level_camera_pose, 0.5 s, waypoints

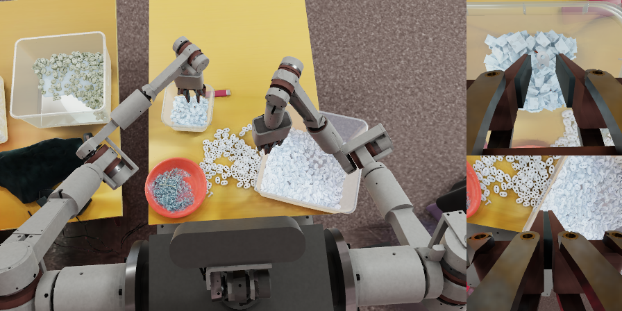R 80 1033 340, 0 100 0, 96 0 27, 0. L -144 1222 580, 0 100 0, 100 0 -8, 25. Camera 1302, -1 95 30, 100 1 0
R520758335500600500596500527000 L464806395500600500600500492025

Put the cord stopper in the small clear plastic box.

R520759335499600500596501528000 L464798394499600500600501493026
